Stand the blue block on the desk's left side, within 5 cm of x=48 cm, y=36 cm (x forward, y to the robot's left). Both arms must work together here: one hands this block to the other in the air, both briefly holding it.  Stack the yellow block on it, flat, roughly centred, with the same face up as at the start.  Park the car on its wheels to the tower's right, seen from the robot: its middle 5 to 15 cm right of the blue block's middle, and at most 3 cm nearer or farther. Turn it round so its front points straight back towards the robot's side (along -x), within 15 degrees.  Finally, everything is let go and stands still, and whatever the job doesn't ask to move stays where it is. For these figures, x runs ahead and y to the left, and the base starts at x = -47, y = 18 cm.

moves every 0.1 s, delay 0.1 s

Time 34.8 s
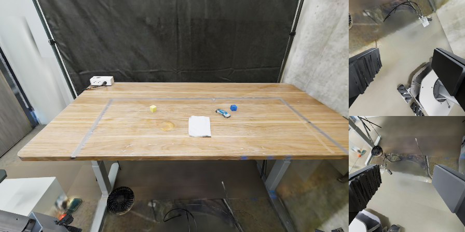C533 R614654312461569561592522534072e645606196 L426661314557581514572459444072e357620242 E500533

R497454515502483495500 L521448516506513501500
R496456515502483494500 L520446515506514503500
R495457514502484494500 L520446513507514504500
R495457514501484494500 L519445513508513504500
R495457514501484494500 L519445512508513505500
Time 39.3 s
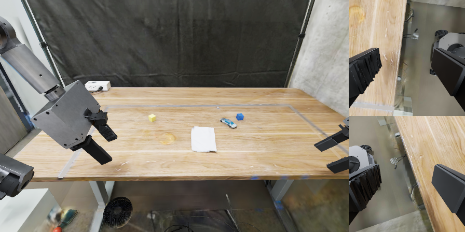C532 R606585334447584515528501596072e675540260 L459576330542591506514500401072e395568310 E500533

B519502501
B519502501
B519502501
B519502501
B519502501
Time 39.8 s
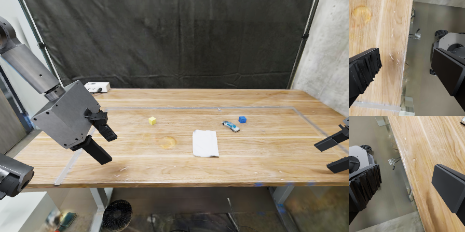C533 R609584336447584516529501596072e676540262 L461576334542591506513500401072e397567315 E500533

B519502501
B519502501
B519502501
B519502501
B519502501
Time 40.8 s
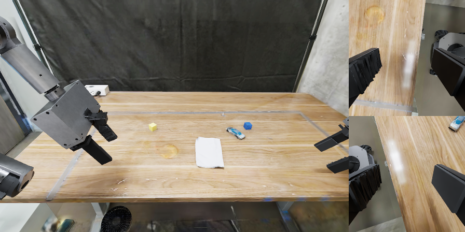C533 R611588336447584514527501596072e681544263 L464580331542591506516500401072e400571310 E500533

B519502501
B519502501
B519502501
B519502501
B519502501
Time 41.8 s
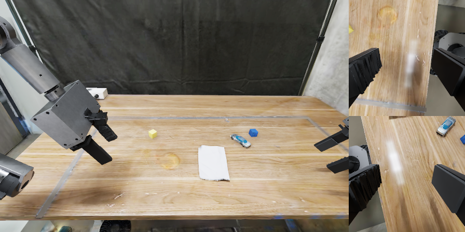C533 R605586334447584515529501596072e673541260 L458577331542591506514500401072e394569311 E500533

B519502501
B519502501
B519502501
B519502501
B519502501
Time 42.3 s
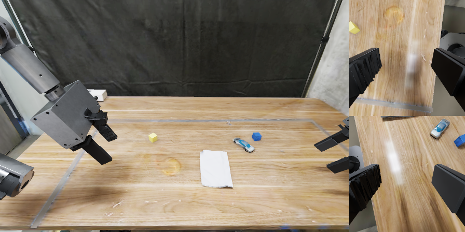C532 R606586333447584516530501596072e673542259 L458578331542591505513500401072e394569312 E500533

B519501501
B519501501
B519501501
B519502500
B519502501
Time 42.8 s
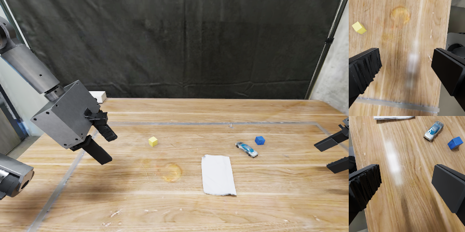C533 R607586333447584516529501596072e675541259 L460577331542591506513500401072e396569312 E500533

B519502501
B519502501
B519502501
B519502501
B519502501
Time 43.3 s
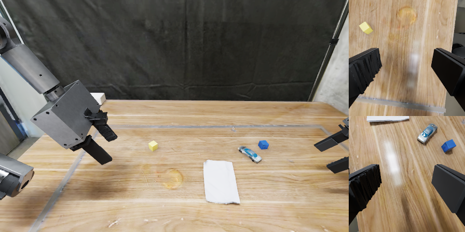C533 R606587334447584515528501596072e674543261 L459578331542591506514500401072e395570312 E500533

B519502501
B519502501
B519502501
B519502500
B519502500
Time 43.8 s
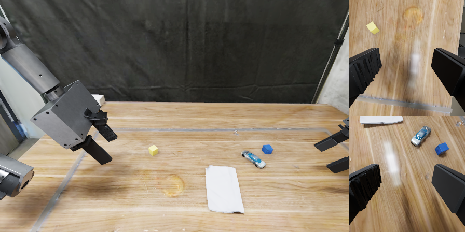C533 R607586333447584516529501596072e674541259 L459577331542591506513500401072e395569312 E500533

B519502501
B519502501
B519502501
B519501501
B519501501
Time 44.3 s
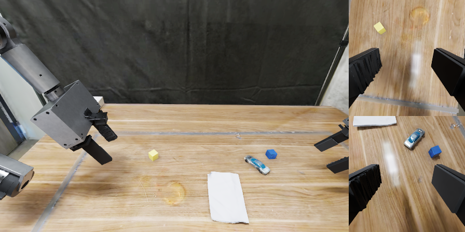C533 R606587332447584515528501596072e675543259 L459579329542591506514500401072e395570309 E500533

B519501501
B519502501
B519502501
B519502501
B519502501
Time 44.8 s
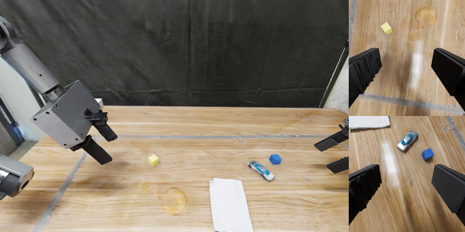C533 R605586331447584516529501596072e673542257 L457578328542591506514500401072e393569309 E500533

B519502501
B519502501
B514502500
B509501500
hold
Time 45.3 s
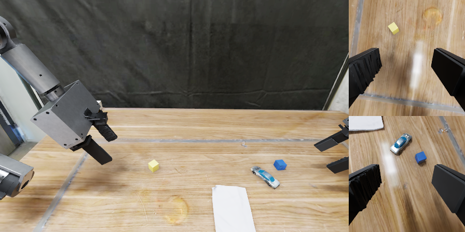C532 R606586334447584516530501596072e673542260 L459578333542591505513500401072e395569314 E500535

hold
hold
hold
E500607
E500607
E500565
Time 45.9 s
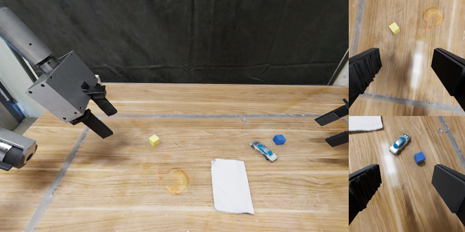C541 R605584331447584516529501596072e673539257 L458575328542591506513500401072e394567309 E500544

E500517
hold
hold
R501501501500499499500e499497501
R500504504499496498500e496488507
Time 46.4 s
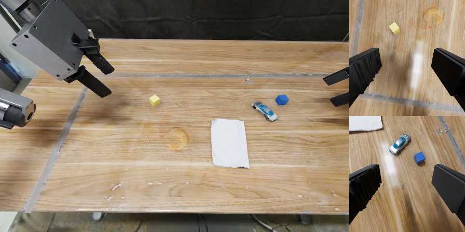C554 R607580330447584515528500596072e674533259 L459571326542591506515500401072e396563306 E500554

R499508508499491498500e490478514
R496512513498488498500e484472523
R492517518498487497500e477471532
R486523521499486497500e471476538
R482527522499486498500e468484540
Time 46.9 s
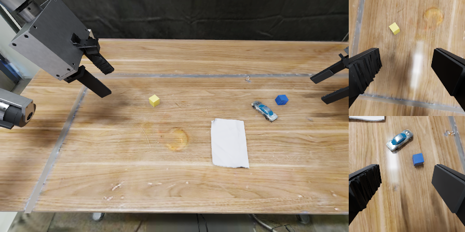C554 R603586338448585502505501600072e666524269 L459571326542591506515500401072e395563306 E500554

R481529519499487499500e468492538
R483527515500489500500e474498530
R489518509500494500500e484501518
R496508503e494501507
R500502499
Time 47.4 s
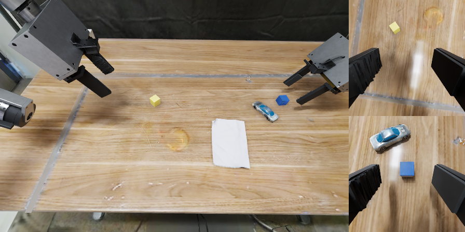C554 R596596345449586494490501599072e655520282 L459571326542591506515500401072e395563306 E500554

hold
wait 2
R501506500
R502511499
R503513498500500500483
R502513498500500500483
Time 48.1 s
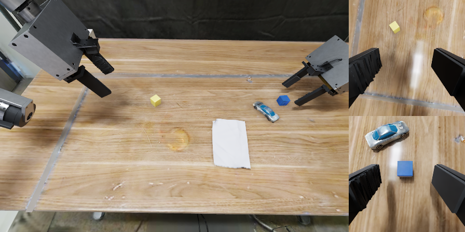C554 R597599345449586495490500600061e655521282 L459571326542591506515500401072e395563306 E500554

R501514499499500500481
R501514499499500500485
R501510499500500500490
R501506499500500500494e503508500
R500503500500500500481e502507500
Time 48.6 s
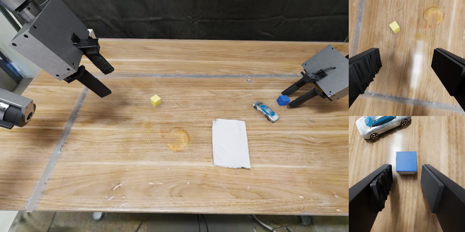C554 R597605345448585495490500599039e656523283 L459571326542591506515500401072e395563306 E500554

R500501500500500500482
R500500500500500500494
hold
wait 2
R500493500
R500485500
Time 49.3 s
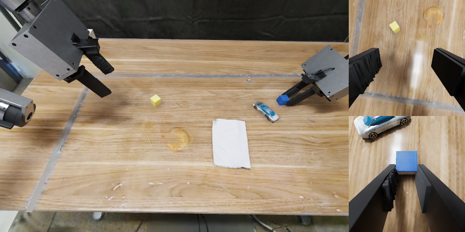C554 R598605344449586494490501599024e656524282 L459571326542591506515500401072e395563306 E500554

R500477500
R500472500
R500475501
R500480501
R500489501
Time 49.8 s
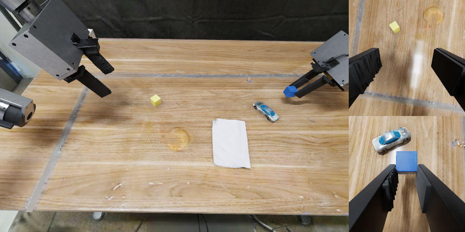C554 R597592344448585494490501599024e656521281 L459571326542591506515500401072e395563306 E500554

R499497501
hold
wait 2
R496499501e497498502
R483497504500500499500e492495506
R464494507501501498500e485491511
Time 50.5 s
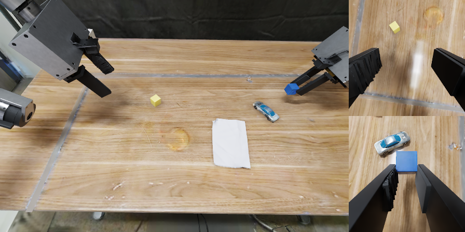C554 R595591345449586495491501600024e653519283 L460571326542591506515500401072e396563306 E500554

R446491507502502498500e478486514
R433490503502502498500e471482516
R422489497502502498500e465480517
R414489489502502498507e460478516
R410490480502501499500e456477514
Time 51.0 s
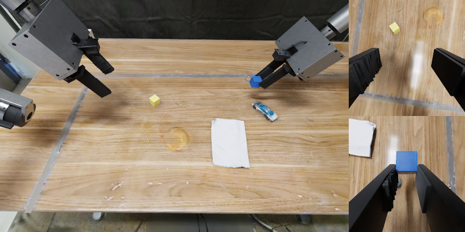C554 R558586346452588501497498600025e638511290 L459571326542591506515500401072e395563306 E500554

R410493470501501500500e454477511
R415496462500502501500e454478507
R423499455500501502500e455480503
R433502452499501501500e458482500
R445504453498501501500e461485498
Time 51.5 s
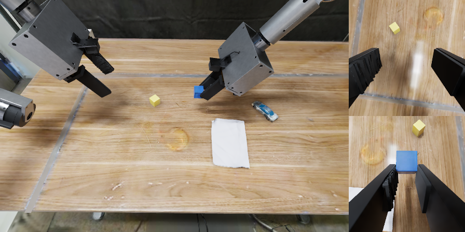C554 R515584326450586503502498600024e616501293 L459571326542591506515500401072e395563306 E500554

R457505459498500501500e468488497
R471505468498500500500e476492497
R484504480e486495498
R494502492e495498499
hold
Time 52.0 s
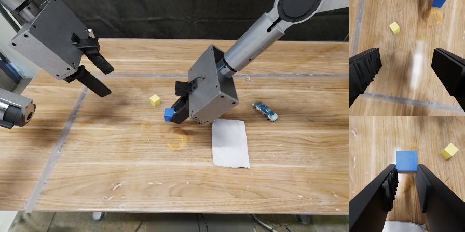C554 R502586312449586501502500600024e604496292 L459571326542591506515500401072e395562306 E500554

hold
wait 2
L505501499e500499500
L518503496501503499500e500498500
L533505491502505497500e501497500
L543509486502506496500e501496500
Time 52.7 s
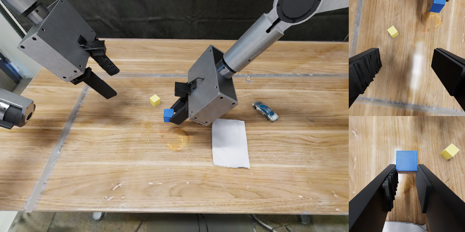C554 R502586312449586501502500600025e604496292 L467572324544590506511501401072e396562306 E500554

L547513480501507496500e501495500
L546517477500508496500e502495500
L541518477499507496500e502496500
L531516480499505497500e502497500
L517511487499503499500e501498500
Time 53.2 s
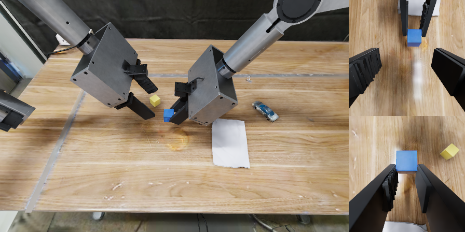C554 R502586312449586501502500600025e604496292 L490579313552585500499501400072e396560306 E500554

L506505495e501498500
hold
hold
hold
hold
L501502500500500500484
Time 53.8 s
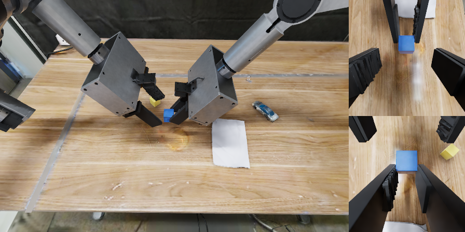C554 R502586312449586501502500600025e604496292 L491581312552586499497500400072e397559306 E500554

L502505500500500500484
L503506499500500500495
L502505499
L502504499
L502503500
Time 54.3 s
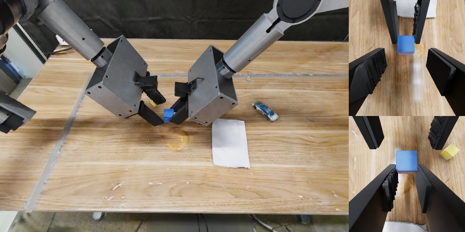C554 R502586312449586501502500600025e604496292 L492583312552585499497500400057e397560306 E500554

L502503500500500500485
L502503500500500500485
L501504500500500500495
L501503500
L501503500
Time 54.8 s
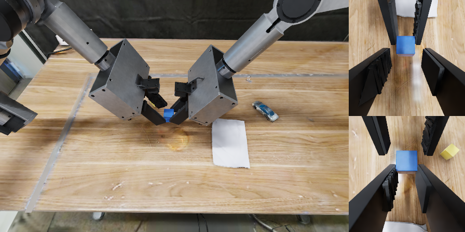C554 R502586312449586501502500600025e604496292 L493584312552585499498500400042e397561306 E500554

L502502500
L501502500
L501502499
L501502499
L501502500
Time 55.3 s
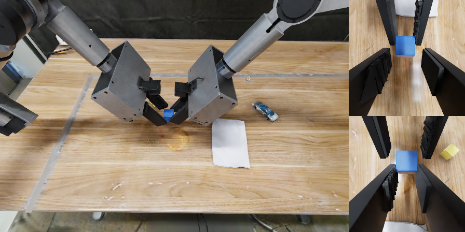C554 R502586312449586501502500600025e604496292 L494585312552585499498500400042e397562306 E500554

L501502500
L501502500500500500495
L501503500500500500495
L502503500
L502502500
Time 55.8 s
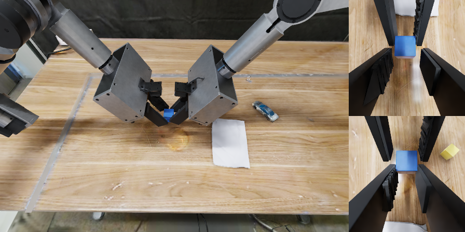C554 R502586312449586501502500600025e604496292 L495586311552585499498500400038e398562306 E500554

L501501500500500500483
L500501500500500500483
L500500500500500500494
hold
hold
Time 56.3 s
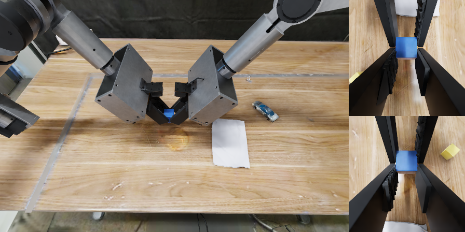C554 R502586312449586501502500600025e604496292 L495586312552585499498500400024e398562306 E500554

hold
L500500500500500500507
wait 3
R500500500499500501519
R500500500500500501519
R500500500500501500505
hold
hold
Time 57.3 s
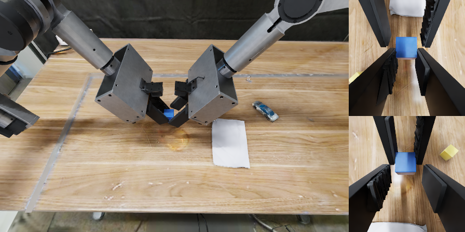C554 R501586312448586501503500600043e605496292 L495586312552585499498500400024e398562306 E500554

hold
R506494500500500500514
R511488500500500500514
R519477501496507500518
R526469500491514500515
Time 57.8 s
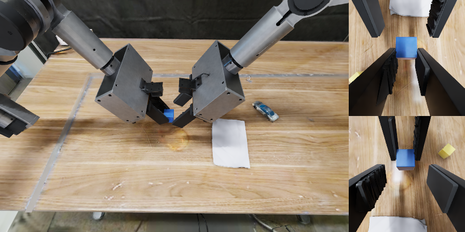C554 R506581312449586501507503600068e609494290 L495586312552585499498500400024e398562306 E500554

R525468501491516501500
R522472500491517501500e526496489
R518478500494510501500e522501494
R514481501498503501500
R507490500
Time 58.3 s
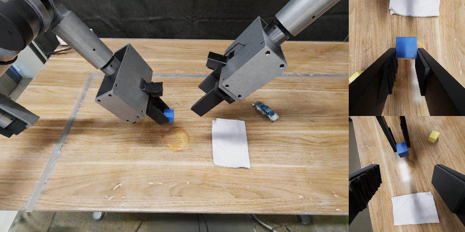C554 R517568311449586500527516595072e620491285 L495586312552585499498500400024e398562306 E500554

R502497500
hold
hold
L496502500500502501500e497500500
L487506501500505501500e489500499
L476511502500508502500e478501498
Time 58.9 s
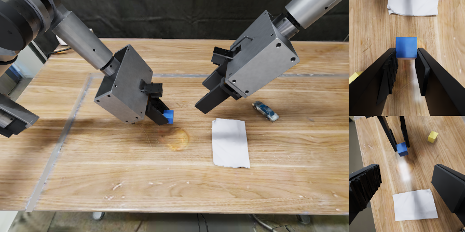C554 R518567311448586501528516595072e621490284 L493587312552586497494500400024e394562305 E500554

L465515502500511503500e469500497
L458516500500513502500e462499494
L453517498500514501500e457499491
L451516495500515501500e457498489
L453513493499514500500e459497487
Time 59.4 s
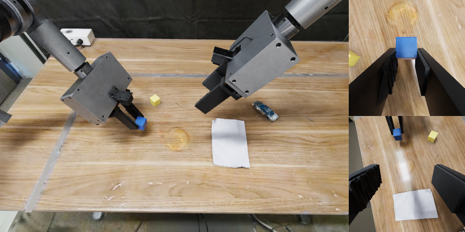C554 R518567311448586501528516595072e621490284 L471595310546587485468500405024e377562302 E500554

L458510492498512499500e462496486
L464507492499510498500e467496486
L473504493499508498500e475497488
L484503495499504499500e486499493
L494501498e494500497
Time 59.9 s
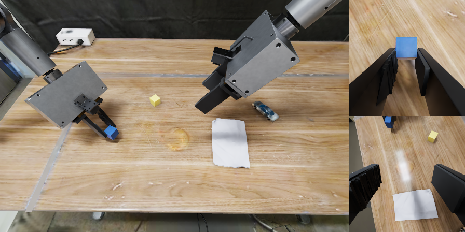C554 R518567311448586501528516595072e621490284 L455599306545586475452499412024e363560297 E500554

hold
hold
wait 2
L500505500
L500510500
L500512500
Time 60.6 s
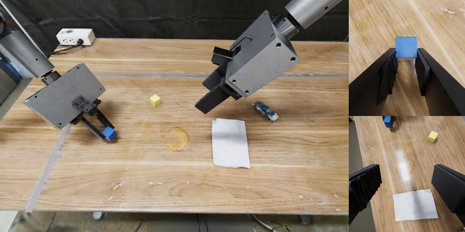C554 R518567311448586501528516595072e621490284 L454601306545585475452499412024e361561296 E500554

L500511500
L499507500
L499505500
L500504500
L500503499500500500519
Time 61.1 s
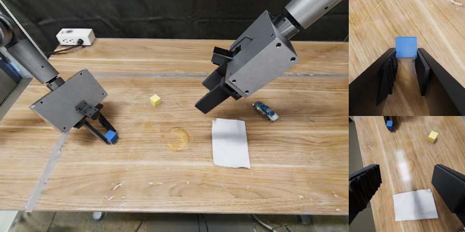C554 R518567311448586501528516595072e621490284 L454604306545585475452499412024e361562295 E500554

L500501500500500500519
L500500500500500500505
hold
hold
hold
L500494500500500500518
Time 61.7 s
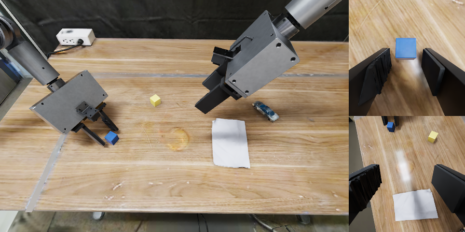C554 R518567311448586501528516595072e621490284 L454605306545585475452499412043e361562295 E500554

L500488500500500500518
L500480501500500499515
L500474501500500499510
L501483500
L501494500
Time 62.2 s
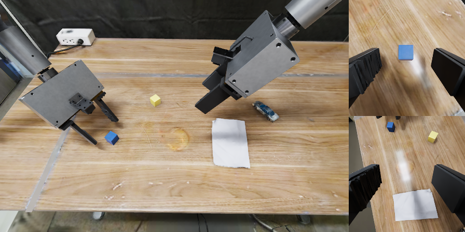C554 R518567311448586501528516595072e621490284 L454596306546585475452501412071e362559296 E500554

hold
hold
L502501503501501501500e504500502
L507501511502502501500e512499507
L515502521503504501500e522498511
L522503529505505502500e533496515
